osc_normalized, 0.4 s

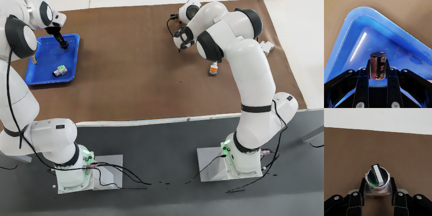R 787 -190 33, 73 7 -68, 9 -100 0, 38. L 610 486 43, -1 -1 -100, -85 -52 1, 30. Camera -272 -23 967, 43 -1 -90, -7 -100 -2

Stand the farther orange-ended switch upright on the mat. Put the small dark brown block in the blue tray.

[0.000, 0.000, 0.000, 0.000, 0.000, 0.000, 1.00, -0.002, -0.003, -0.008, 0.000, 0.000, 0.000, 1.00]
